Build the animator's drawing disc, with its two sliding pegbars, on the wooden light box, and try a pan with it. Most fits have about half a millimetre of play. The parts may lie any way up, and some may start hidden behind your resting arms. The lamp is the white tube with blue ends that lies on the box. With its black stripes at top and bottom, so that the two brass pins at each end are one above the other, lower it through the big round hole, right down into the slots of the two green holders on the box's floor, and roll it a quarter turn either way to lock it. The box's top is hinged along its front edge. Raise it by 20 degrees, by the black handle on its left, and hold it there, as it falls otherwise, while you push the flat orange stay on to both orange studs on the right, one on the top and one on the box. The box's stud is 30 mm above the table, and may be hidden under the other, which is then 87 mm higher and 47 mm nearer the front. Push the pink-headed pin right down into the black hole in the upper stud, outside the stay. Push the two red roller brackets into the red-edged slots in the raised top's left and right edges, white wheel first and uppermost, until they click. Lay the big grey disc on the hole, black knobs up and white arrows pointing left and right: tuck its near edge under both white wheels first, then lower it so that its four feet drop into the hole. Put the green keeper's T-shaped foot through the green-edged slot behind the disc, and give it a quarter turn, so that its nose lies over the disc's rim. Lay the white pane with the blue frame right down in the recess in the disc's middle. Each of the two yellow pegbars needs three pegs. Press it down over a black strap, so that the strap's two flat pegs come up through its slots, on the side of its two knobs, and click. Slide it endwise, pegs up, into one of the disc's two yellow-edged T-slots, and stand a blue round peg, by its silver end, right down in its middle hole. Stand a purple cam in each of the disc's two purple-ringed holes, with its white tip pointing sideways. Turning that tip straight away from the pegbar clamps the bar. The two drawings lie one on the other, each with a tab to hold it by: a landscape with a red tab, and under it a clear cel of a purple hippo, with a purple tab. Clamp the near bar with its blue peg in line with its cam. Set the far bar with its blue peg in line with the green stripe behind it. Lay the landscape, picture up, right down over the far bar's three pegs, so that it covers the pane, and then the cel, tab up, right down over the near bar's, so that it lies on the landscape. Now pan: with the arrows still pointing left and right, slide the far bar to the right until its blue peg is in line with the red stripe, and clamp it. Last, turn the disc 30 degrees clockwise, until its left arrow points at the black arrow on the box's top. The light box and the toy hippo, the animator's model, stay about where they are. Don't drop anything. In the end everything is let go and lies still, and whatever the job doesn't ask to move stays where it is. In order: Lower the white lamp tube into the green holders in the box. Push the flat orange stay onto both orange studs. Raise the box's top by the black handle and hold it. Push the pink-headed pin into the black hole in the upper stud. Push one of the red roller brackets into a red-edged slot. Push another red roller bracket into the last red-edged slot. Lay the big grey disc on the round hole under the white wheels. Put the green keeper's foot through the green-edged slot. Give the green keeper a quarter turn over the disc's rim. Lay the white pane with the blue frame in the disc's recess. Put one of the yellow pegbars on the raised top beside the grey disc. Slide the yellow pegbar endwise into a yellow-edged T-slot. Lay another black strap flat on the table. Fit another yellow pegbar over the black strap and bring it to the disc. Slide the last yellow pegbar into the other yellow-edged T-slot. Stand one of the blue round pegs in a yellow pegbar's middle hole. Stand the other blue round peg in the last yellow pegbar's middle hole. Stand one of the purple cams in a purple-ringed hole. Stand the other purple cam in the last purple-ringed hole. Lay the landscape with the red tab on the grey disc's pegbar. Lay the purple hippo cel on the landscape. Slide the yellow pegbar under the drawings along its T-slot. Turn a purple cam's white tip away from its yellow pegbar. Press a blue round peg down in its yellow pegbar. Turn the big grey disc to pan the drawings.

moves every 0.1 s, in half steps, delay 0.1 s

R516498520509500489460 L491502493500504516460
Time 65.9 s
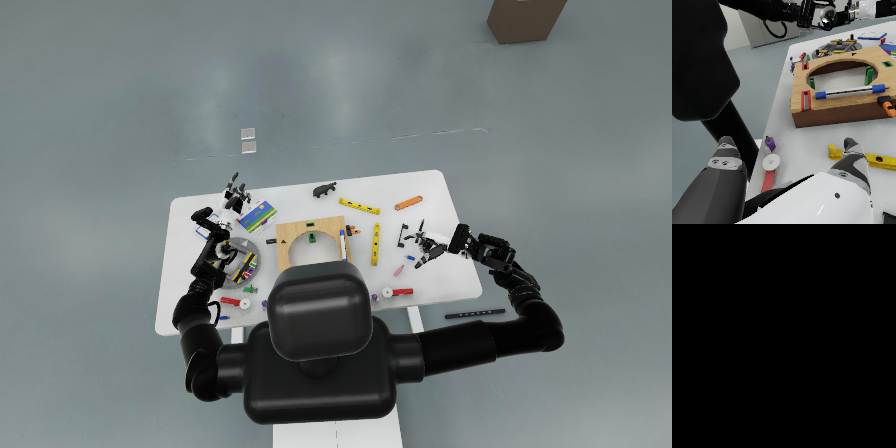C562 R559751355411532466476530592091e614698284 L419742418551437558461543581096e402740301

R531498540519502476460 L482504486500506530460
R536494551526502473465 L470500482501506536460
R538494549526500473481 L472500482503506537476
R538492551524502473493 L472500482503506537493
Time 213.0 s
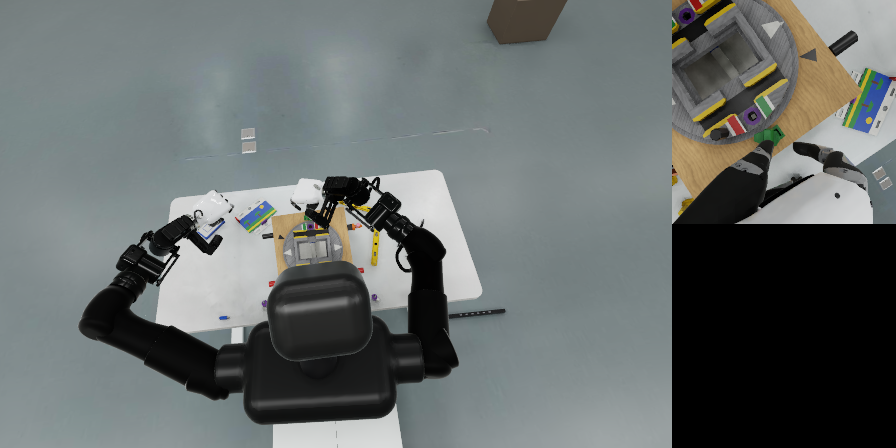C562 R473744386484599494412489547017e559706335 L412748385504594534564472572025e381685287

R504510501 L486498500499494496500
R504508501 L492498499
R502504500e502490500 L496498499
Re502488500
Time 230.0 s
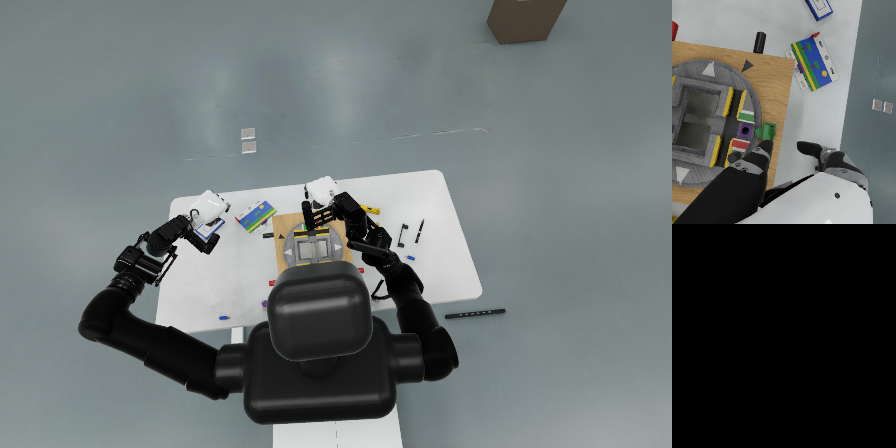C562 R479732389454588511471473592022e551738324 L410748385505594533561471574026e381686286

R609550562493514505500e576510488
R634554568496518503500e589508481
R659558567496518501500e600504473
R680556560500518500500e605498465
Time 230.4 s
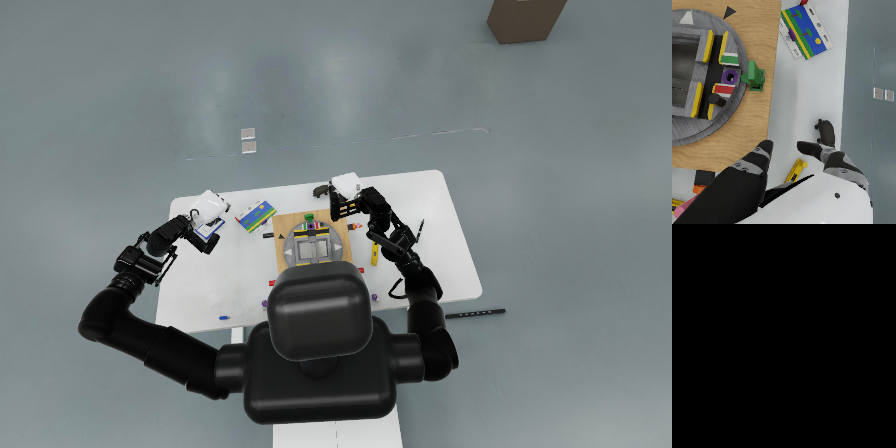C562 R499741401450586512480475595022e565739321 L410748385505594533561471574026e381686286

R699552550502518496500e609490456
R709546533503516492500e608482447
R716534518506514487500e602472443
R712524499506510483500e595464438
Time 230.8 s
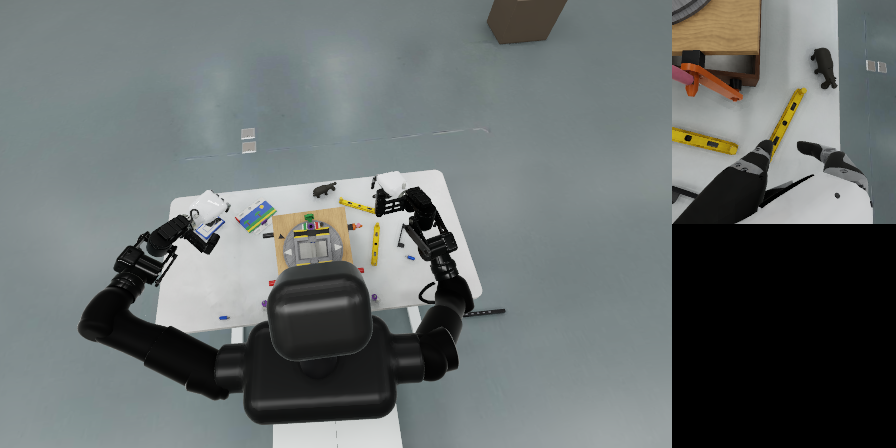C562 R536748410453586519488472595022e585737312 L410748385505594533561471574026e381686286

R700514483507508481500e587458439
R685506471505504478500e574454439
R664498463503502476500e561452445
R638492459503500476500e549454452
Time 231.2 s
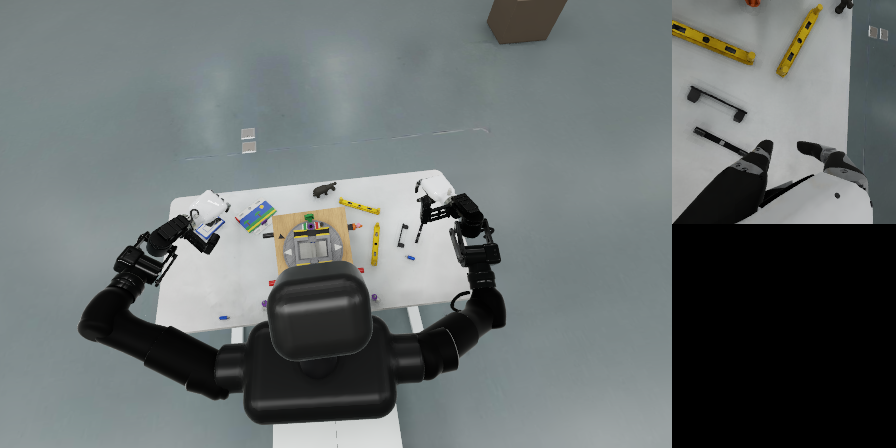C562 R572750406464590524486469594022e601729301 L410748385505594533561471574026e381686286

R610490460501498480500e538460458
R583492468498500484500e526468471
R551494480499500490500e514480482
R521498491e507492491
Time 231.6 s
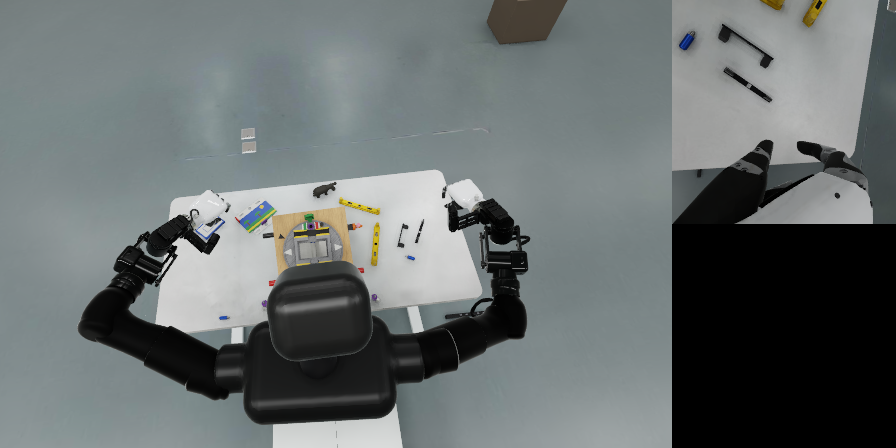C562 R591748399474593525480470593022e608722294 L410748385505594533561471574026e381686286

R508502497
hold
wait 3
R472500496498498502500 L476502499499490494500
R442498493496498503500 L454502500496478487500
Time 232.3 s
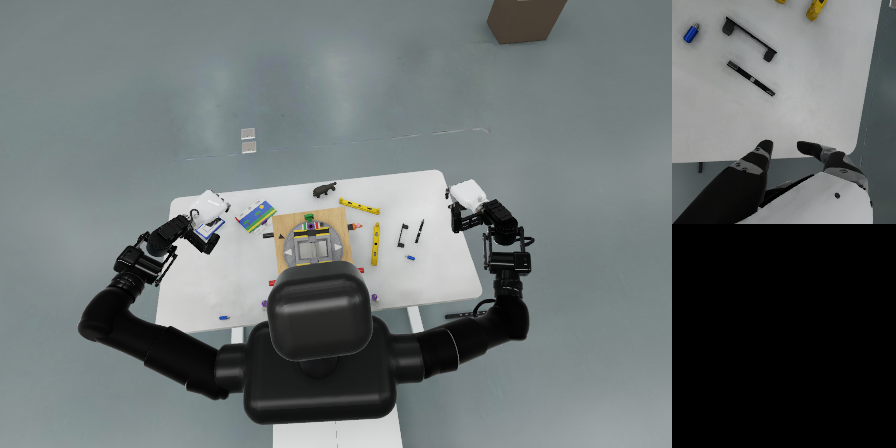C562 R592748399475594524480471594022e609721293 L410748385506594533560470574026e381686286

R442496493495496505500 L454502500495480489500
R442498493495496505500 L460502501497484490500
R432496493495496505500e495504505 L458502501496482487500
R420494492497494506500e493508511 L452502500496480487500
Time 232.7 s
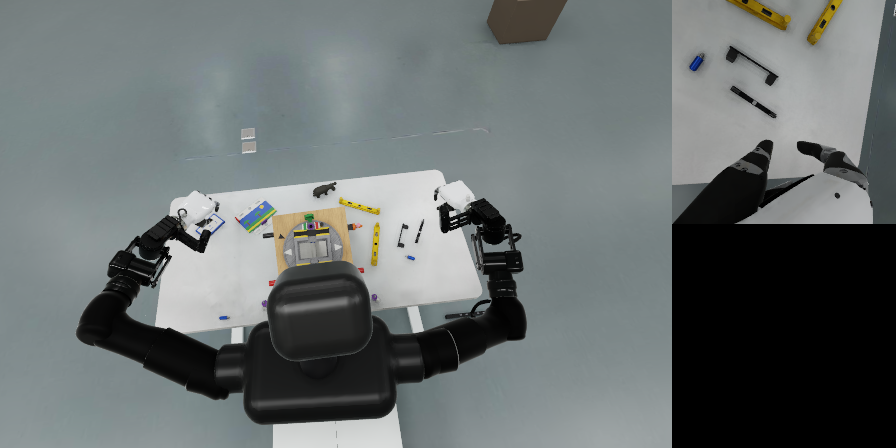C562 R581748397472594520480474594022e608723294 L401748386510595531546468583026e380687284

R450494496 L468500500497486494500
R446496495497496506500 L468502500497486494500
R432496493495496507500 L462500501498482488500
R420492494495494507500 L452502500496478487500
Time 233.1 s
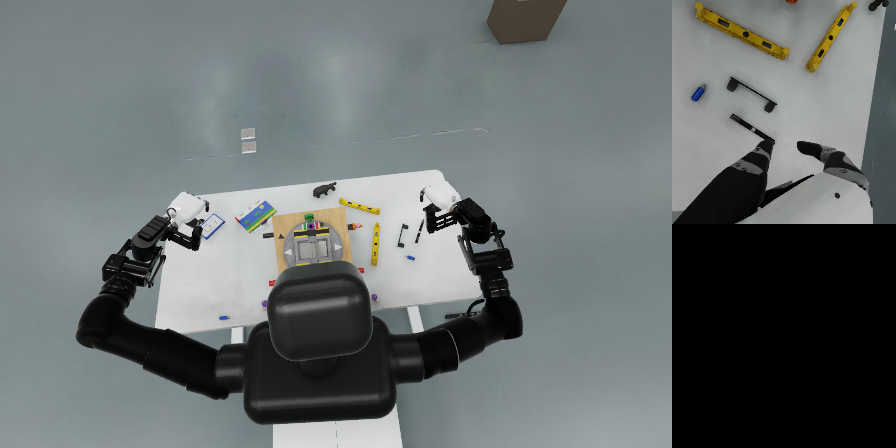C562 R569747396469594517479476595022e606725296 L394748386513594530534467588026e379687283

R444496495497494506500 L468502500497486492500
R444494495497494506500 L480500501499492496500
R432496493495496505500 L480500499497492496500
R418492491495494505500 L478500499497490494500
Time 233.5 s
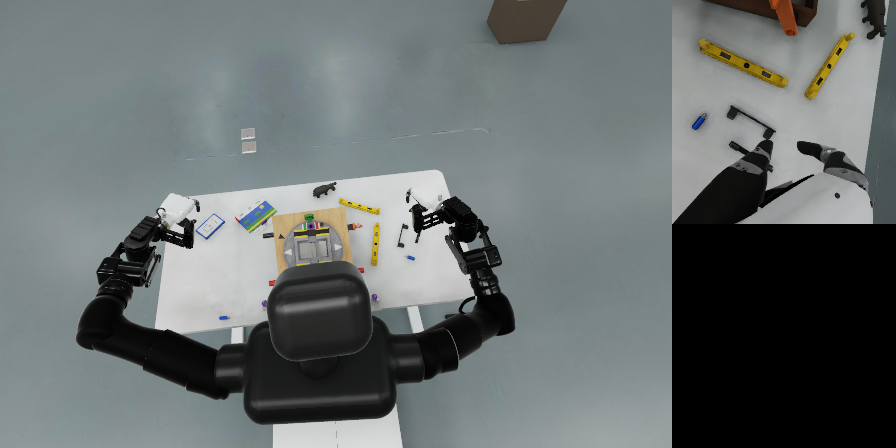C562 R558747394466593513477478595022e603728299 L387748386516594529523468592026e379688283

R442494495497496506500e492498517 L486500500499494496500
R442492495499496506500e494494517 L488502500500496498500
R442488497498498504500 L488500500499494496500
R422490492495494505500 L486500500499494496500
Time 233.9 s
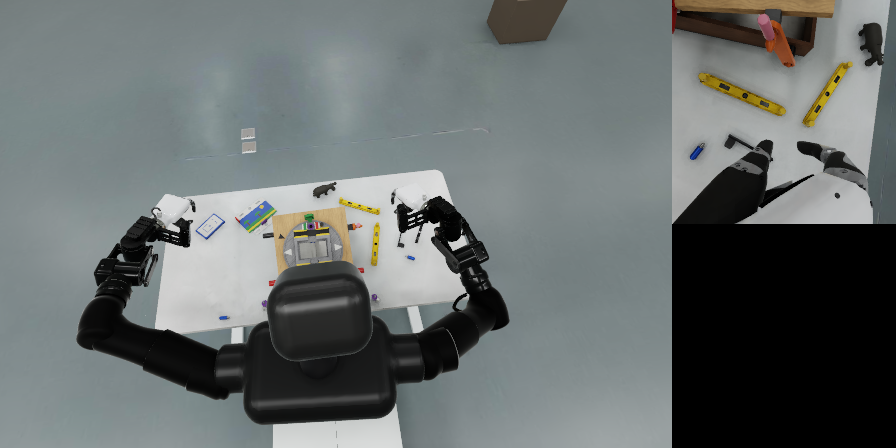C562 R546747393463592510476480595022e600729303 L384748386517594529518468593026e378688282

R442492495497494506500 L490500501
R442492495497494506500e490492519 L492500501500496498500
R434496494495496505500e487490525 L494500501
R430484495499496506500 L492500501498496498500
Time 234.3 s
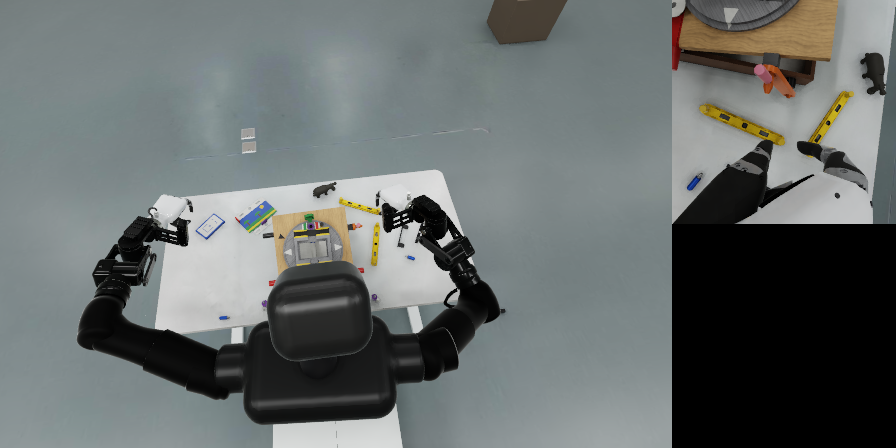C562 R533747391459591504474484595022e596730308 L382748386518594529515468594026e378688282

R446488495499496504500 L494500499
R440494492498494504500 L498500500e497508496
R431494491495496505500e478490527 L500500502e497508496
R419492489495494507500e476486531 L494502499500498498500
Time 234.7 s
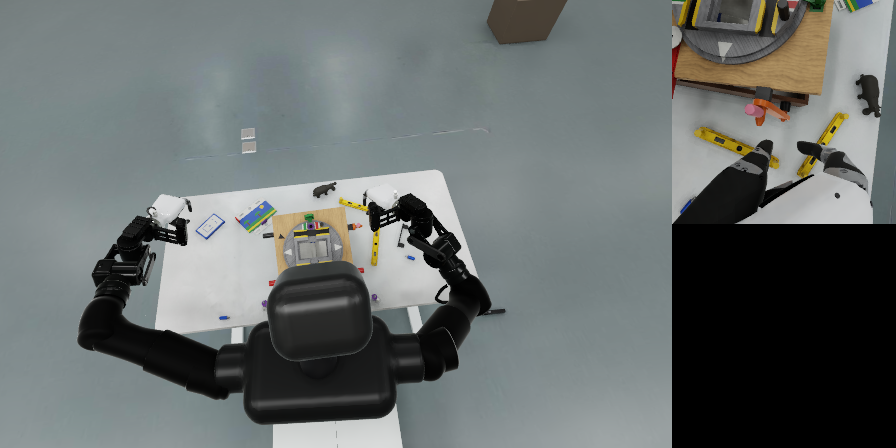C562 R521746390457590501472485595022e591731313 L382748386519594529513469594026e378689282

R452484500 L494500499
R448488495499496506500 L498500500
R433494491495496507500
R419494489495494507500e464490532
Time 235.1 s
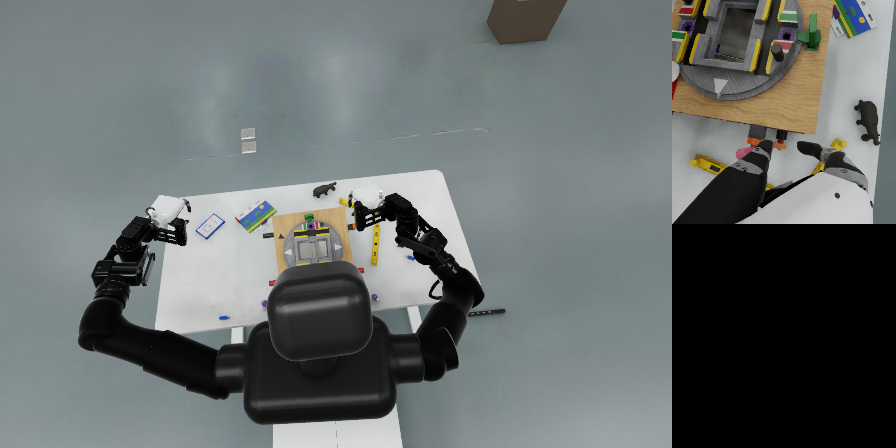C562 R510745389454589499471486595022e586730318 L381749386519594529513469594026e378690282

R442494493497494506500e481482524
R452484500499498504500
R436490494495498505500
R419492488495494507500
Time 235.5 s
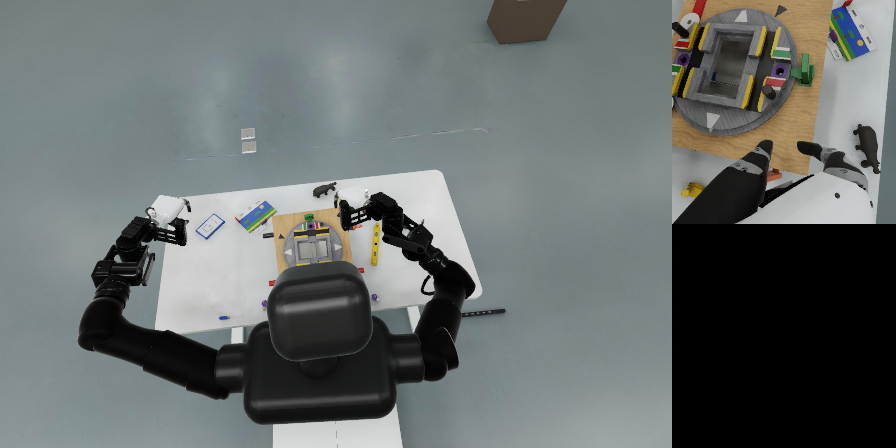C562 R498745388451587495470488595022e580728322 L381749386519594529512468594026e378690282

R443494491497494506500e471488518
R447494491498496504500e473484519
R448490497498498504500
R444490493497496506500
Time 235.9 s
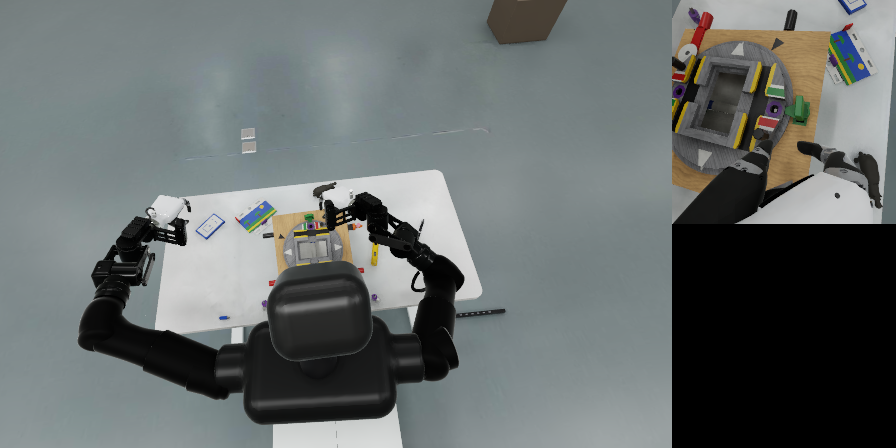C562 R487744386448585491468490594022e574727326 L381749386519594529512468594026e378690282

R453494492498496504500
R463496493498496504500
R474504499
R488512502e498490504
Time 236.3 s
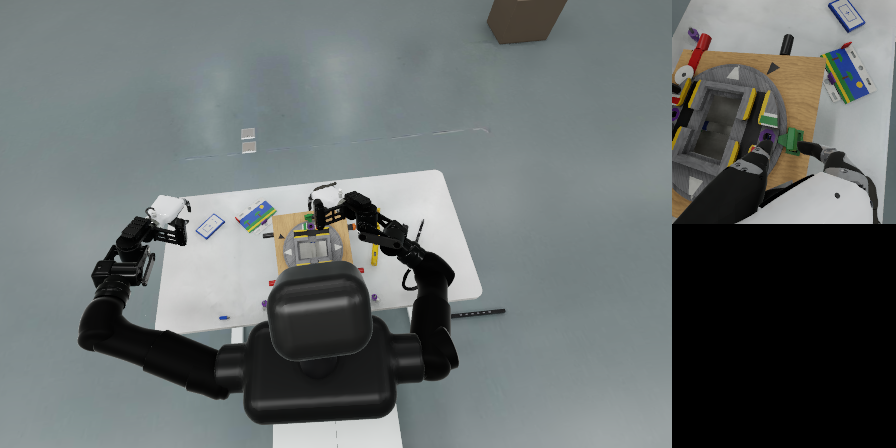C562 R479744386447584488466491594022e568727328 L381749386519594529512468594026e378690282

R494514503e503490504
R499506508
R499506506
R498508504
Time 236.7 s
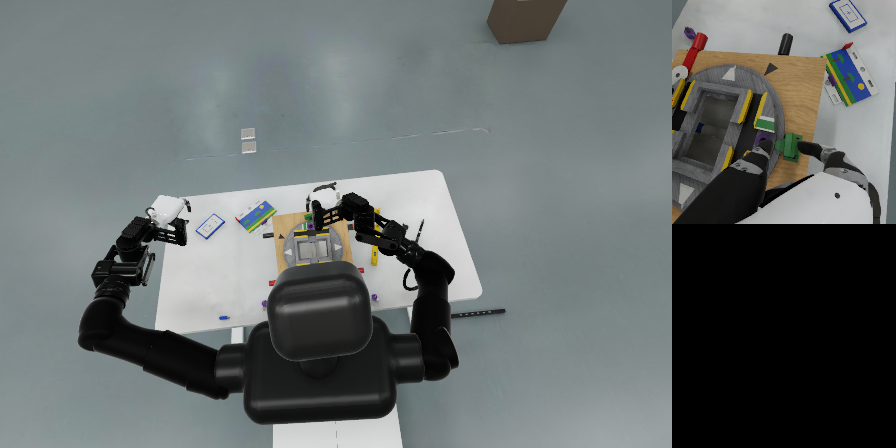C562 R478746386446583488465491593022e568726328 L381749386519594529512468594026e378690282

R496510503
R496510501
R496506499
hold
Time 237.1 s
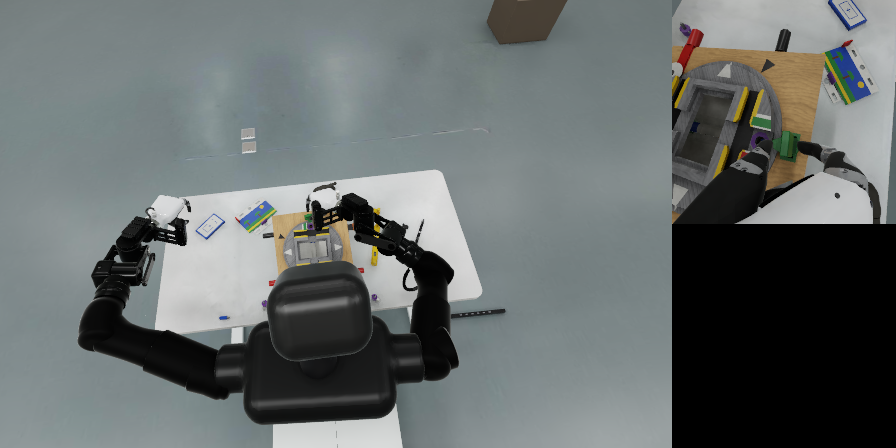C562 R477748387446584488466491593023e568727328 L381749386519594529512468594026e378690282

hold
hold
R498504502
R499508504498502500500
R500510502
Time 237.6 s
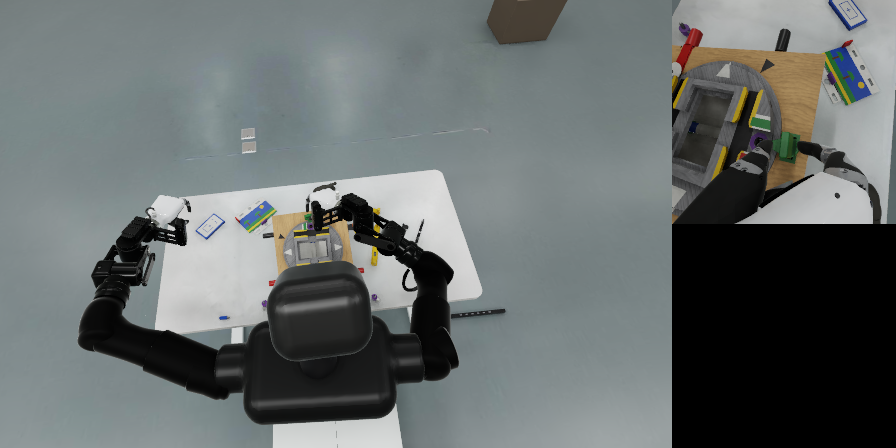C562 R477749387446583488466491594023e568727328 L381749386519594529512468594026e378690282

R498510502
R500510502500502502500
R500508502
R500506500
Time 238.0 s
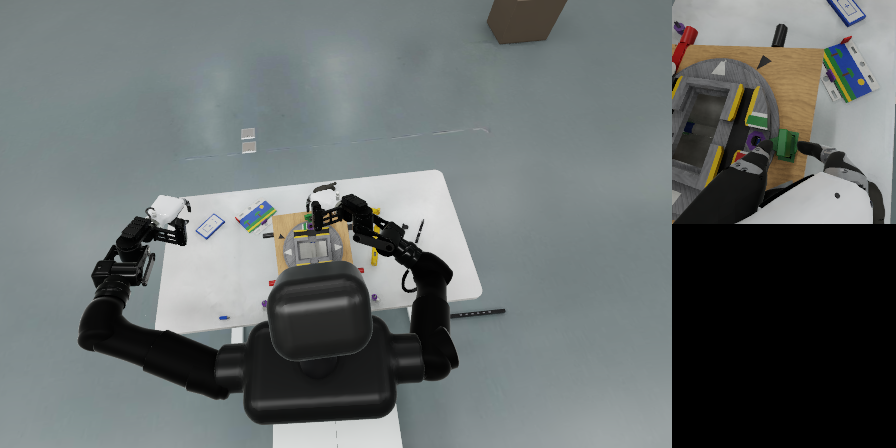C562 R477751388446583489467491594023e567728328 L381749386519594529512468594026e378690282

hold
hold
hold
R498500500500500500475
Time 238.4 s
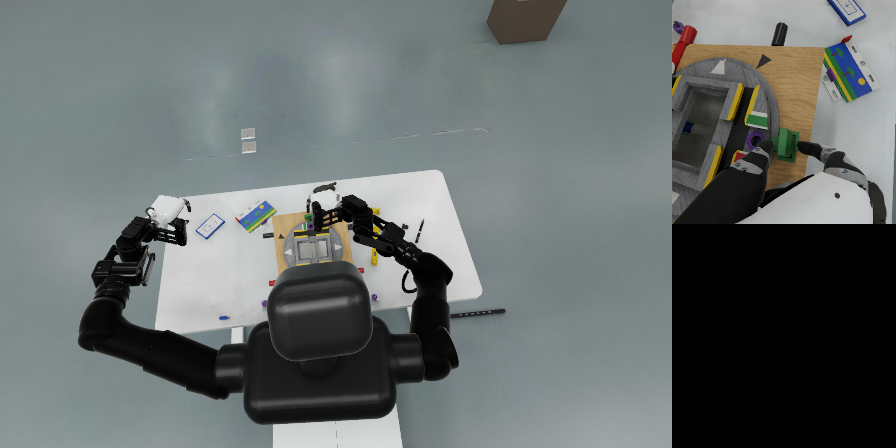C562 R477751388445583489467491594023e567728328 L381749386519594529512468594026e378690282

R498500500500500500475
R500500500500500500495
R500500500500500500495
R500500500500500500495
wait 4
R500500500500506502495
R500500500499512504495
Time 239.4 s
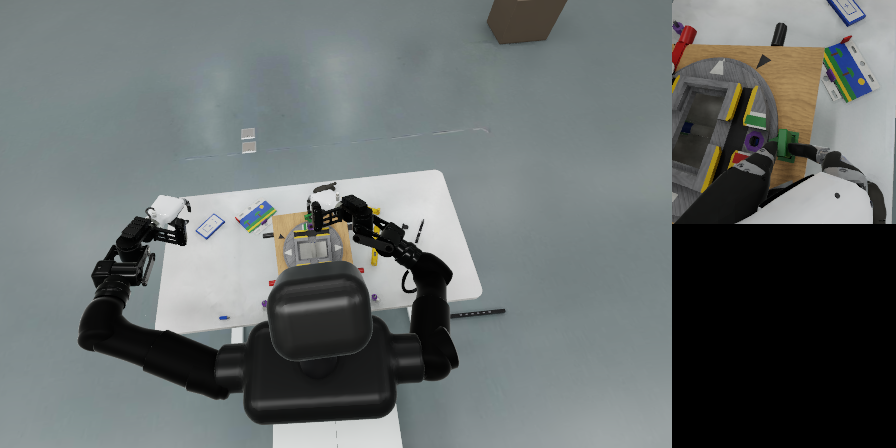C562 R477751388445583489468491594008e567728327 L381749386519594529512468594026e378690282

R500502498498514504496
R500502498497514506496
R500502498499508504496
Re506496501
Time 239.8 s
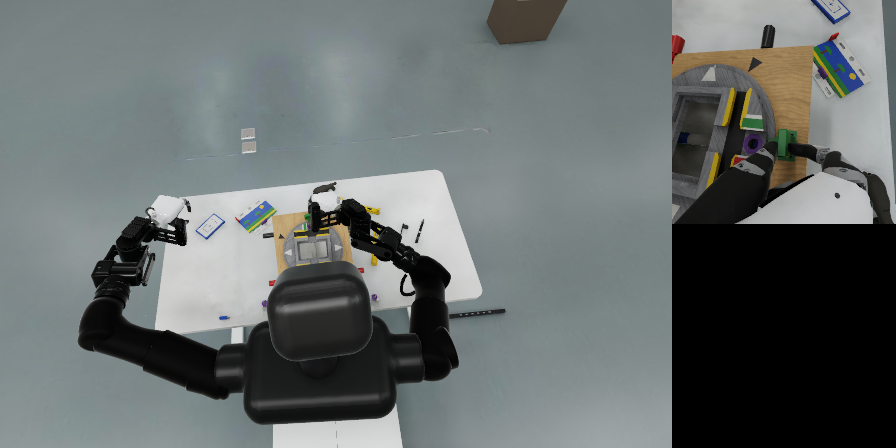C562 R477751388442581494477491597008e566731326 L381749386519594529512468594026e378690282

Re506492503
hold
hold
hold
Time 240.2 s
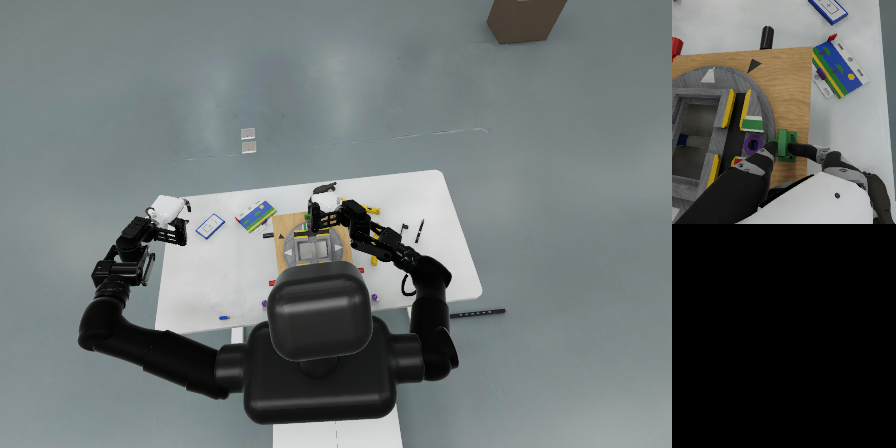C562 R477751388441581494478491597008e567730327 L381749386519594529512468594026e378690282

R500500498500500500524
R500500498500500500524
R500500500500500500514
R502500502500500500505
hold
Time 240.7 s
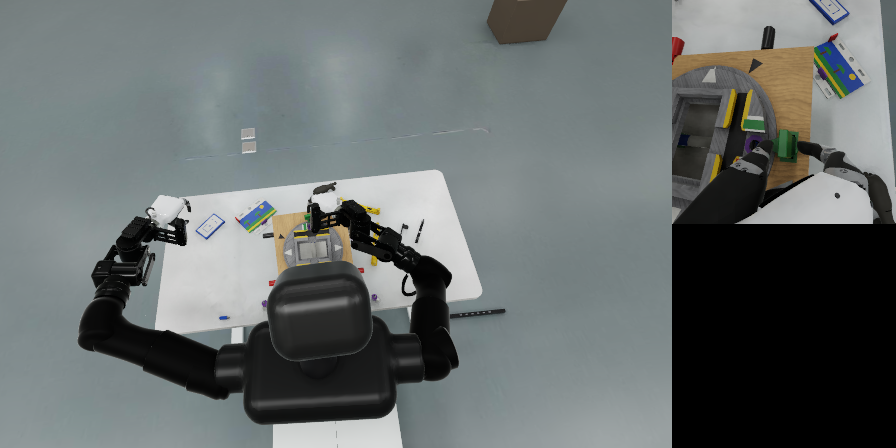C562 R477751388442581494478491597022e567730327 L381749386519594529512468594026e378690282

hold
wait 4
R500498500
R501490496 L501518508495488491540
R501482494 L500536514492474481540
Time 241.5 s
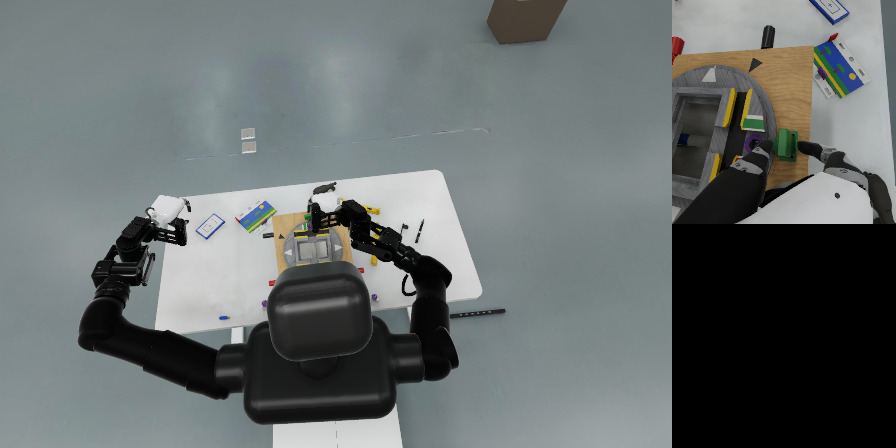C562 R477751388442581494478491597023e567729327 L381749387520594529510469594036e378690283

R501478492 L504548517491472479530
R501478492 L506552517490474481516
R529470498504502497500e552404519 L506550519490474481508
R558452507509504495500e560416504 L504550519491474479500
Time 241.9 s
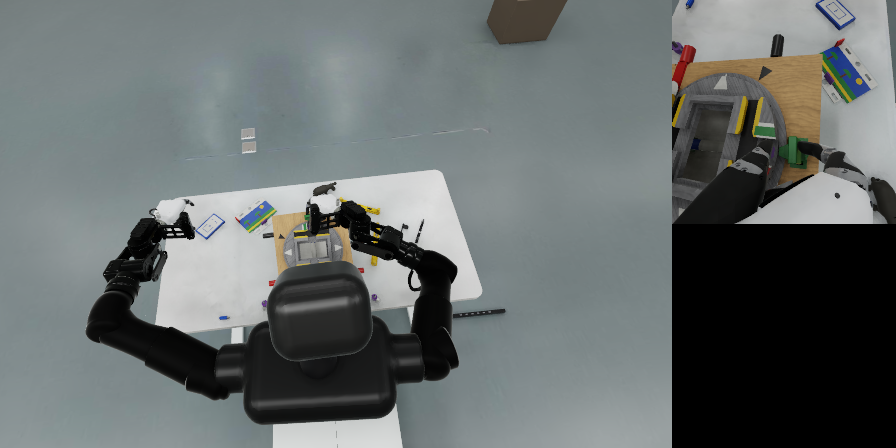C562 R477749385442581492477493597024e571723328 L380757390528591529486474595073e379693287

R573464511509504493500 L504544515492476483500
R577486514509502493500 L504538513492480485500
R577502512507502493500 L504532513494484485500
R579506512505504493500 L502534512494482487500
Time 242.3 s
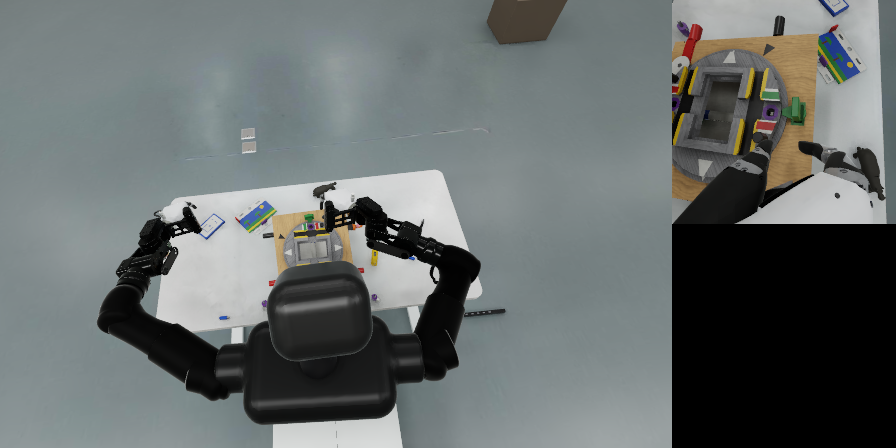C562 R490744386445583497477489597024e582713326 L380765394535589530466482592073e381697292

R577504510505504493500e550472470 L502534512494482487500
R577504510505504493500e548470470 L506532513494482487500
R577496512507504493500 L502534512494482487500
R579498512507504493500 L504534513494482485500e510532517
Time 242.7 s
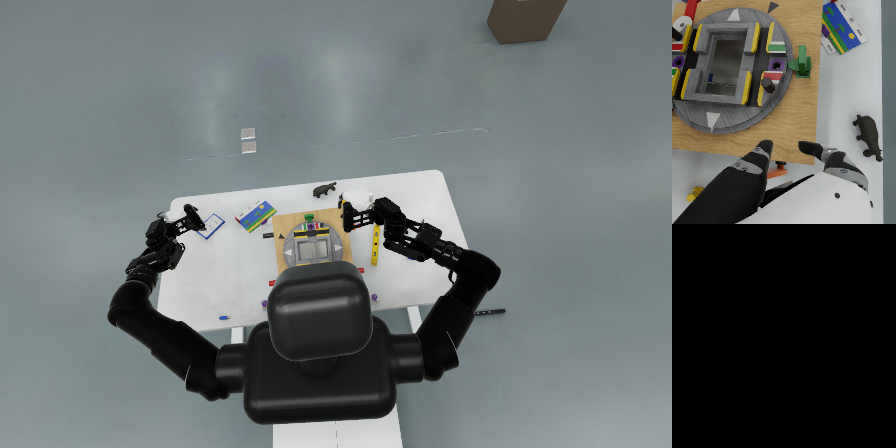C562 R505745388449586501478486597024e592709321 L380771396540586532452490587073e383701296

R578506508505504493500 L502534512494482485500
R580506508505504493500 L504536513494482485500
R578506508505502493500 L504534513494482487500
R573506509503504492500 L507530511496484487500
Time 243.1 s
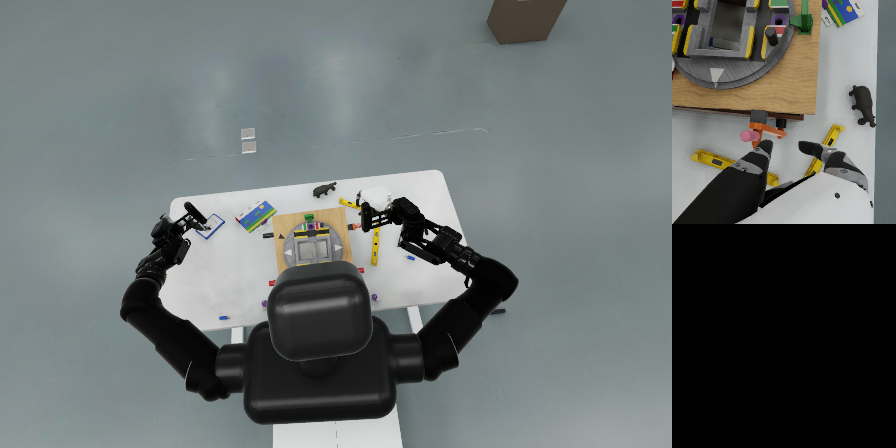C562 R520745390453588505479483596024e599706314 L380778399544583535439499580073e386706300

R550506506501504494500 L505520507497490492500
R540504503502502496500 L504518502
R538504503502500496500 L502518502
R538504505 L502518502
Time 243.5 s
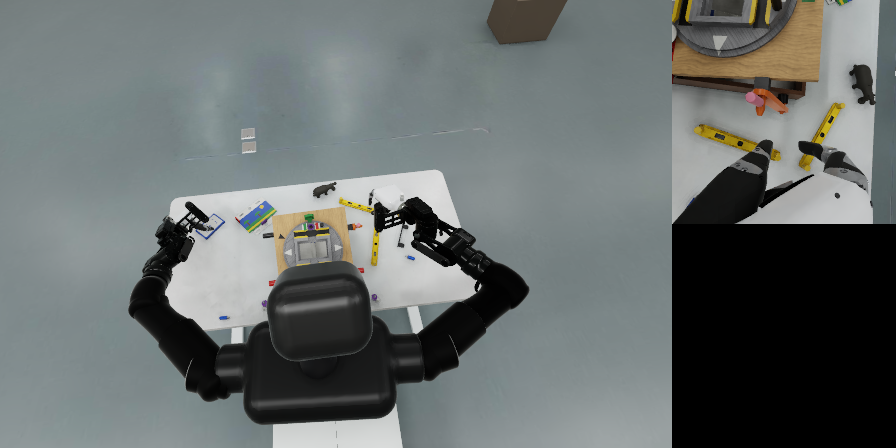C562 R529745391456589508479481596024e603704309 L380782400546581536435503576073e388709302

R532504504501502496500 L502514502
R526504501 L504512501
R520504501502502498500 L502510500
R516504502 L502508502
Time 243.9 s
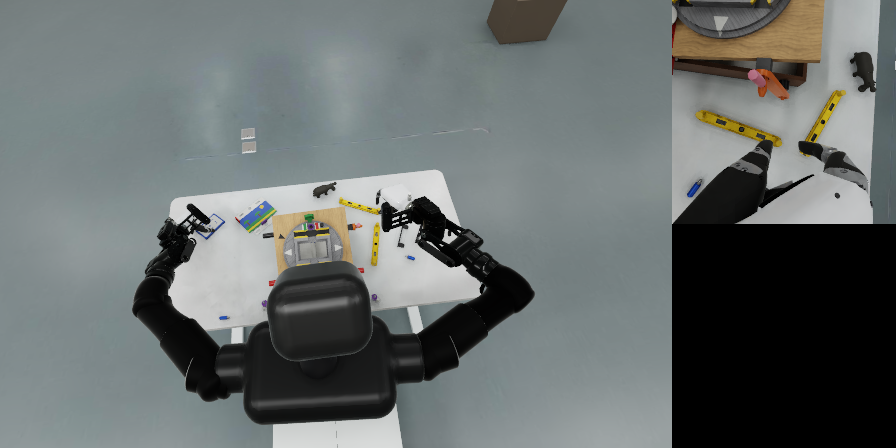C562 R535745392457590509480481596024e605703307 L380785400546581536435504576073e389711303

R512504500 L502506502
R514504502500500498500 L504506501
R516502502 L502506500
R514502502 L502506502
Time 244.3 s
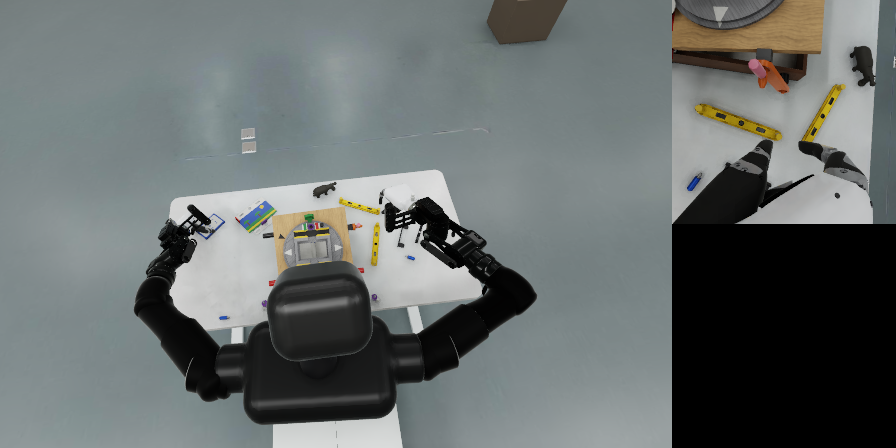C562 R537746392458590510480480596024e606702306 L380786400546581536435504576073e389712303

R508504501 L502504502
R504504501
hold
hold
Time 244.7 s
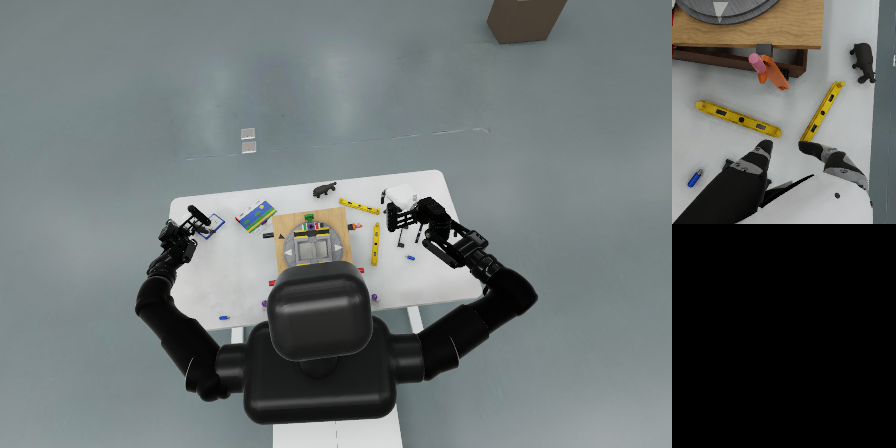C562 R538746392458590510480480596024e606702305 L380787400546581536435504576073e389713304

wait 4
L502504500
L502508498
L502510498
L500512498
L500510498
L500506498
